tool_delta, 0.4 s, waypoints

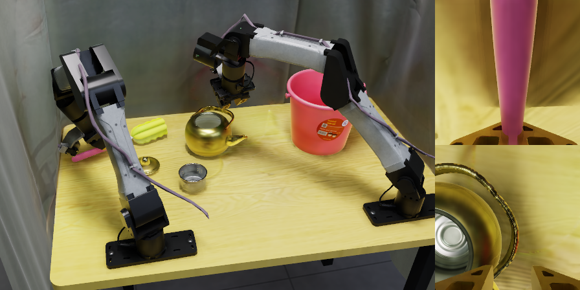R 36 716 1115, -1 91 41, 94 -13 33, 22. L -311 828 1075, 37 91 20, -49 1 87, 1. Camera 852, 0 61 79, 100 0 0

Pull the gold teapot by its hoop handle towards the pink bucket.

R503500503498501501501 L500500500500500500499
